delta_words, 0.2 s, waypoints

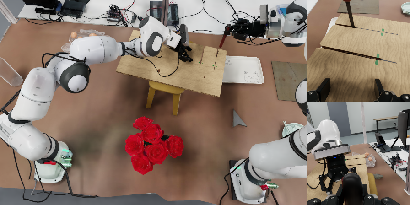R 384 774 788, -92 30 24, 28 9 96, 31. L 225 939 763, 74 67 0, 0 0 -100, 71. Camera 1196, 2 90 44, 100 -2 0

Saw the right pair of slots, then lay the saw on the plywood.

R left 4 up 58 near 24 tipaway 4 ccw 1 tipright 2 close 31 L left 1 down 14 away 2 tipleft 1 close 1
